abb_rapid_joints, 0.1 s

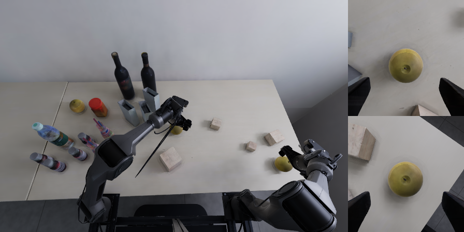R joints -56 81 -45 0 39 -3, 163 -546 126, 19 -27 -94, -81 -59 0, 99. L joints -43 124 -106 5 65 -18, 367 -21 130, 23 -9 -97, -45 -89 -2, 99. Camera -3 9 861, 48 -3 -88, -1 -100 2
T_ROB_R: MoveAbsJ [-56.2,80.9,-44.6,0.2,38.9,-2.6], vmax, fine, tool0;
T_ROB_R: g_MoveTo 99.1;
T_ROB_L: MoveAbsJ [-43.2,123.7,-105.9,4.7,64.7,-18.1], vmax, fine, tool0;
T_ROB_L: g_MoveTo 98.8;

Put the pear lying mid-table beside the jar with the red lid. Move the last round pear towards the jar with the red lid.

T_ROB_R: g_MoveTo 99.8;
T_ROB_L: MoveAbsJ [-43.3,123.8,-105.6,4.7,64.3,-18.1], vmax, fine, tool0;
T_ROB_L: g_MoveTo 99.4;
